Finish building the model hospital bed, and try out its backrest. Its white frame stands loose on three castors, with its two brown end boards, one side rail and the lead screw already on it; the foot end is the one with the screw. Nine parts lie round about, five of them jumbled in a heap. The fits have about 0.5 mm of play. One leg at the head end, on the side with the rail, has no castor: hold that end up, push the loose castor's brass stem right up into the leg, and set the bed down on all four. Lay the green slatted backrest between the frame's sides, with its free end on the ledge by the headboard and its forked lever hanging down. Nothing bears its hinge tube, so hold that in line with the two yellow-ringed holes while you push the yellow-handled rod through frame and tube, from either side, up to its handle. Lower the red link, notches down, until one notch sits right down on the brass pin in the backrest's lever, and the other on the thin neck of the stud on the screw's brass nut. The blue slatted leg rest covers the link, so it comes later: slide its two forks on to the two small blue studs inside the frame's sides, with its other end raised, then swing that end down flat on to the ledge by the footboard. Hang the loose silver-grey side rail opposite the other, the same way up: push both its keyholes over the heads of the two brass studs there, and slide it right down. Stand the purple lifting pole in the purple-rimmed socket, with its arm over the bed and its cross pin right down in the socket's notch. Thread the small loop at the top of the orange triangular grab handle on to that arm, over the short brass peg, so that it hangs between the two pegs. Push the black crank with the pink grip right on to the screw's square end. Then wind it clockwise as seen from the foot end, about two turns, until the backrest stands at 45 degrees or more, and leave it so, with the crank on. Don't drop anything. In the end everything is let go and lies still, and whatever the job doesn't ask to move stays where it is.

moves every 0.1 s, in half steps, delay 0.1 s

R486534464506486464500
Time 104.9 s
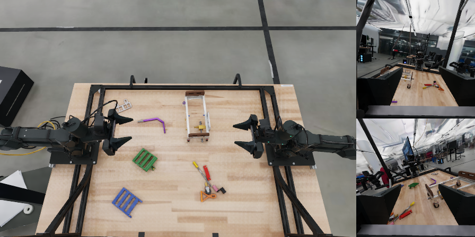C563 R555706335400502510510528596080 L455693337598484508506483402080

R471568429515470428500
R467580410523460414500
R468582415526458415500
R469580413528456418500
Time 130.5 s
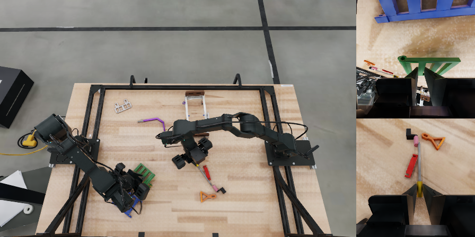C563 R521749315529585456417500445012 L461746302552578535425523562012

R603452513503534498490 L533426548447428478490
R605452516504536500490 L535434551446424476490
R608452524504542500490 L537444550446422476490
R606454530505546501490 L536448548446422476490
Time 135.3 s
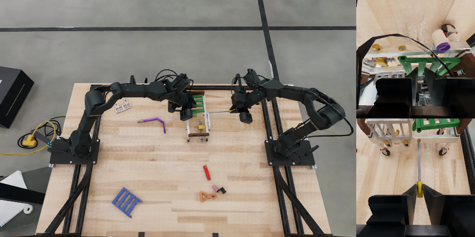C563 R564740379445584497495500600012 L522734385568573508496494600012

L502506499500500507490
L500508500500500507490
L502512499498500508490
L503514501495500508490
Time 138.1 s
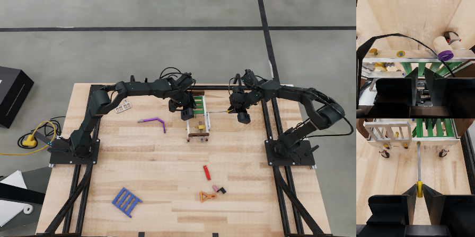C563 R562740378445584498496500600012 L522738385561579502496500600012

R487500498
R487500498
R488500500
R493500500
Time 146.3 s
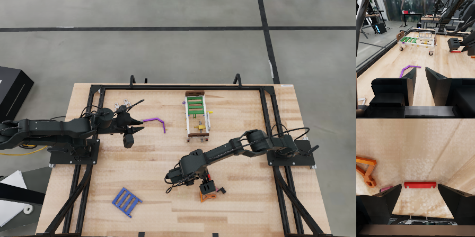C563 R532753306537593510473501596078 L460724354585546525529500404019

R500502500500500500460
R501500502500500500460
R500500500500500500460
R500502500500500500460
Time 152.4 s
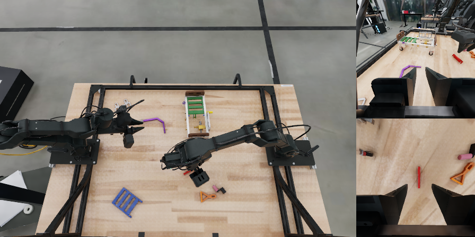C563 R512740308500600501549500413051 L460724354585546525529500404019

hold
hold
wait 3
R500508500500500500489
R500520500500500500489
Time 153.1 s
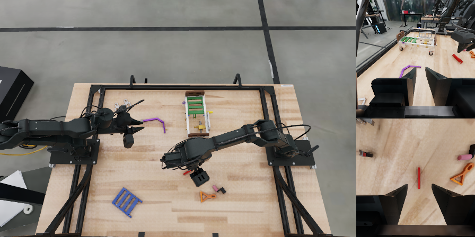C563 R512741308501600500549500413049 L460724354585546525529500404019

R499526498500500500483
R500526500500500500488
R500524500500500500483
R500524500502500499488
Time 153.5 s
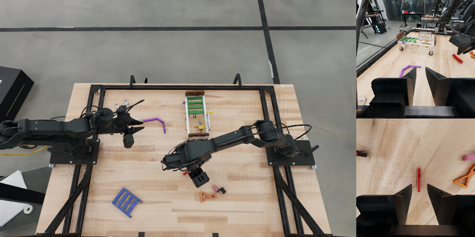C563 R512745308500600500549500413029 L460724354585546525529500404019

R499522498500500500492
R500520500
R500520500
R500518500
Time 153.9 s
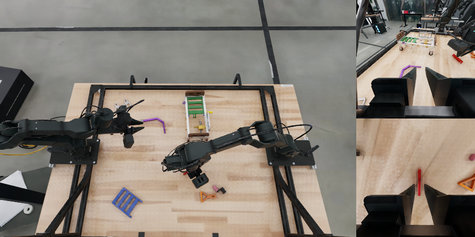C563 R512749308500600501549500413019 L460724354585546525529500404019

R498518501
R498518501
R500512500
hold
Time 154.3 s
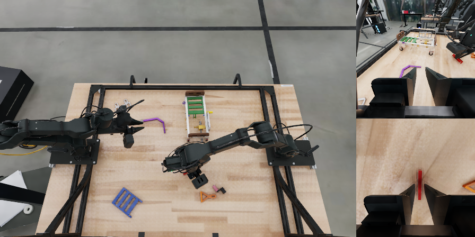C563 R512752308500600501549500413019 L460724354585546525529500404019

R500502500502500499482
R502502499502500499482
R500500500500498500492
R500500500500498500495
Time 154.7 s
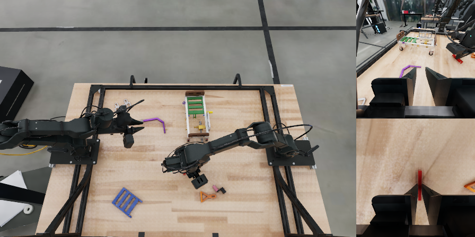C563 R512753308500600501549501413007 L460724354585546525529500404019

R500500500500500500495
R500500500500500500495
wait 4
R501480502
R501460502
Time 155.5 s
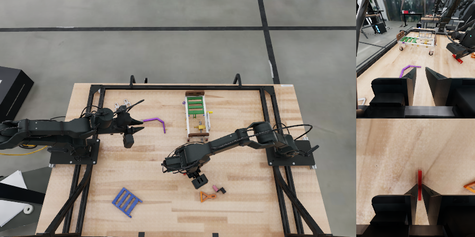C563 R512752308500600501549501413007 L460724354585546525529500404019

R503432524501488502495
R507418543501476502495
R509412567500462500495
R512416579502456499495
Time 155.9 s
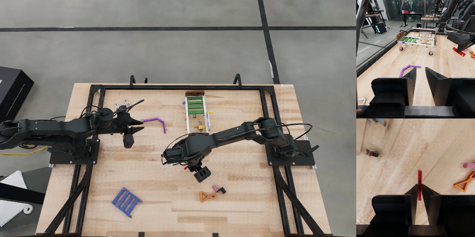C563 R513739314500600501558501419007 L460724354585546525529500404019

R515426591502450499495
R513436597503446501495
R516456605503440501495
R516472614502436499495
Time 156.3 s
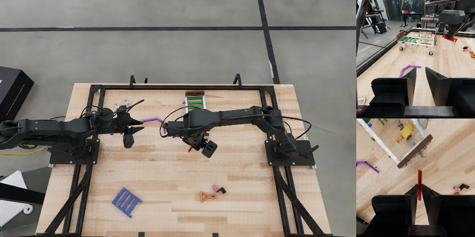C563 R516726332500600501583501444007 L460724354585546525529500404019

R516500614502436499495
R515518612502436499495
R514548601502444499495
R510564592502450499495
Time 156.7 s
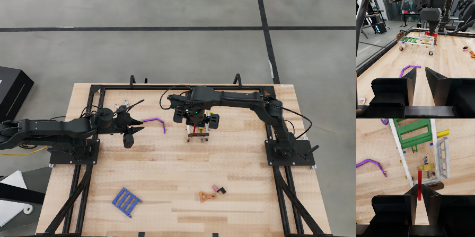C563 R519726355500600502599500485007 L460724354585546525529500404019

R507560559500468500495
R503544528500484500495
R500520507
R500506504
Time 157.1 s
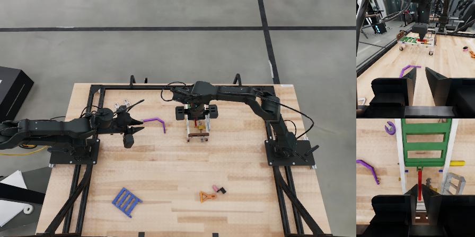C563 R520737365500600502600500504007 L460724354585546525529500404019

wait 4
R501504502497502499495
R503508501496504500495
R503506501
hold
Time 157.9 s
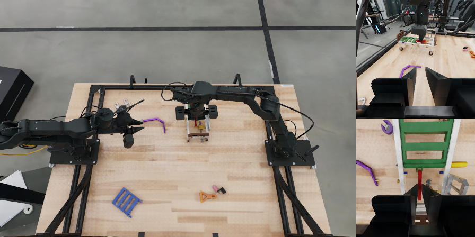C563 R520738366500600500600500504007 L460724354585546525529500404019

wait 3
R499502503
hold
R498504501
R500508500
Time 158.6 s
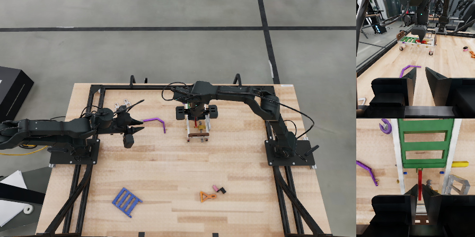C563 R520738366500600500600500503007 L460724354585546525529500404019

R500508500
R500508500
R500508500
R500508500
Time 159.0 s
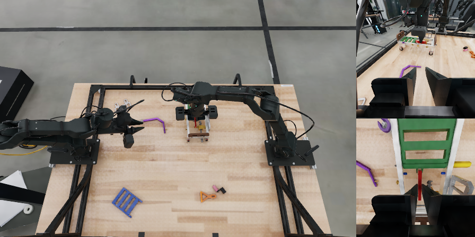C563 R520739366499600500600501503007 L460724354585546525529500404019

R500508500
R500508500
R500506500
hold
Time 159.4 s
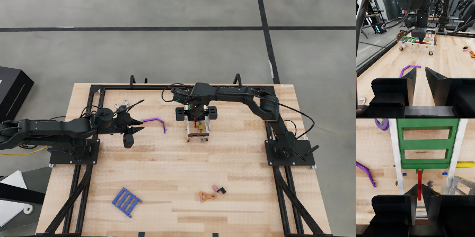C563 R520740366500600500600500503007 L460724354585546525529500404019

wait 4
R501502502
hold
R501504502
R500506500
R500508500
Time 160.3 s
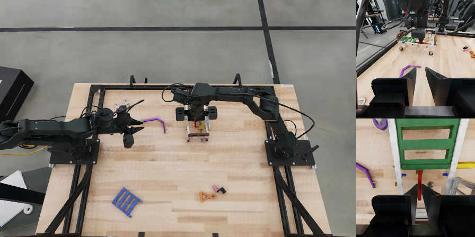C563 R520741366500600500600500503007 L460724354585546525529500404019

R500508500
R500510500
R500510500
R500510500
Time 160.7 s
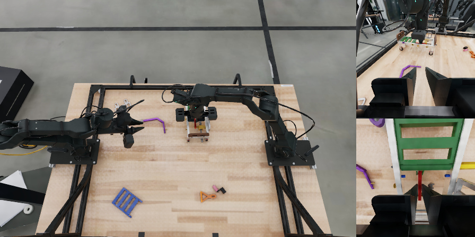C563 R520743366500600500600500503007 L460724354585546525529500404019

R500510500
R500508500
R502504499
hold
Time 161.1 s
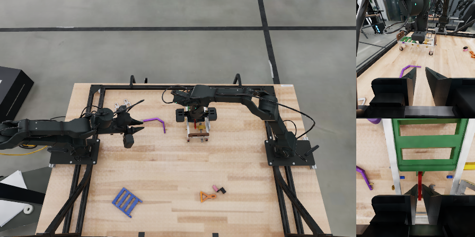C563 R520744366499600500600501503007 L460724354585546525529500404019

hold
hold
R500502500499500498514 L496510463514528520500
R500502500499500498508 L491520426528556539500
R500502500500500500505 L487522408533574543504
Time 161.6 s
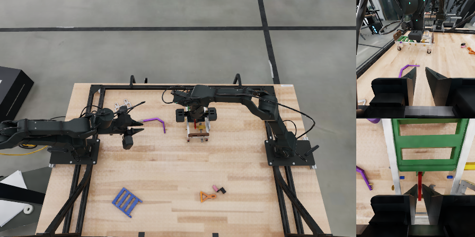C563 R520745366500600499600500503012 L460725349584551518517507402019

L488522409531576540500
R500476500 L487524408529578536506
R500454500 L487524408528582535500
R506440499503492505500 L485524409525584530505
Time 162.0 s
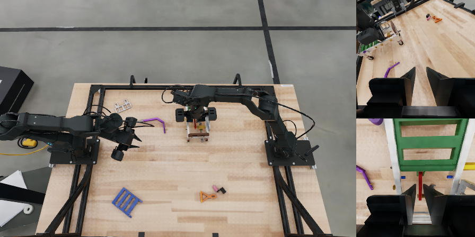C563 R520742366499600500600501503014 L457730331568572489460525412024

R512436497507486512500 L485522409523584526500
R533434492517466529500 L484524407519586524505
R549432489526450543500 L484522407516588523500
R557444487538440547500 L484522407511588522505
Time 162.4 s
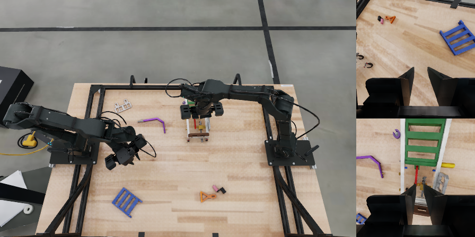C563 R525729365486599506597513519014 L454735313540586468414523454029

R555452486542442547500 L484522407507588519500
R556468485549444543500 L483522405501590518500
R556476485555448542500 L480522405499590517500
R557492487560454539500 L482522404494590517500
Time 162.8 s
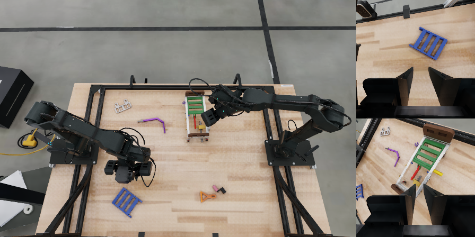C563 R536720362450584521574529561014 L450739294503590457402510514033

R556502485564458537500 L482522404490590518500
R557520487569462533500 L489512442493552511500
R558534484571466532500 L495504480498518504500
R536526490544480518500
